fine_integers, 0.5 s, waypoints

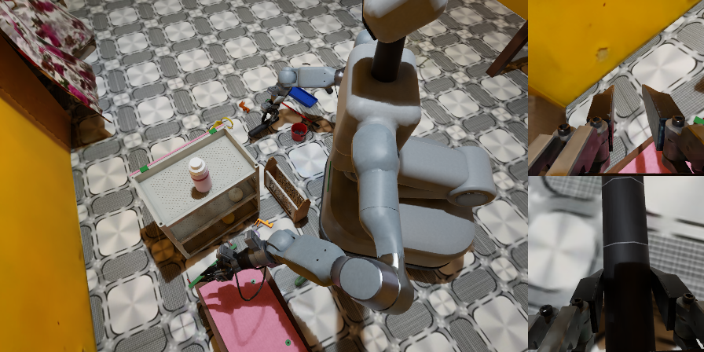R 397 -353 72, 32 38 -87, 77 -64 1, 38. L 443 545 353, 82 39 -41, 17 -86 -49, 23. Camera 208 707 1366, 9 -49 -87, -98 -18 0
39711,-35343,7240,-25765,-12082,-6900,3758,44271,54499,35296,-22641,1316,-12883,2302

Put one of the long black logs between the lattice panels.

38772,-36366,17246,-25748,-12083,-6913,0,44282,54492,35296,-22626,1318,-12883,2442
